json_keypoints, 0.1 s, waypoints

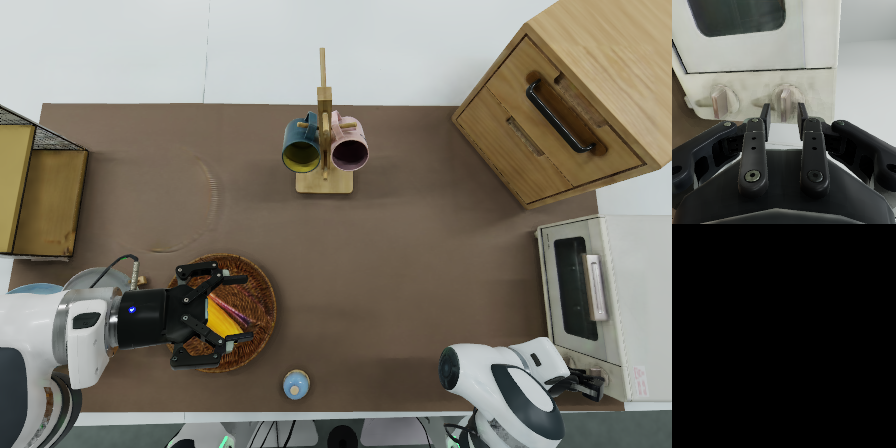R 261 -511 146, -16 -95 -26, -12 -25 96, 30. L 431 145 303, 5 -90 -42, -89 -23 38, 87. Camera 486 14 758, 16 -1 -99, -1 -100 1
{"right": {"points": [280.2, -396.6, 177.2, 264.1, -504.6, 121.6, 257.9, -516.9, 169.7]}, "left": {"points": [424.7, 253.5, 353.8, 382.7, 132.6, 323.7, 478.9, 157.3, 282.5]}}

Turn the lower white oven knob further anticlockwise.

{"right": {"points": [285.3, -375.9, 180.4, 270.1, -484.3, 125.1, 265.2, -496.7, 173.6]}, "left": {"points": [425.2, 253.6, 353.5, 382.9, 132.9, 323.8, 478.7, 157.0, 282.4]}}
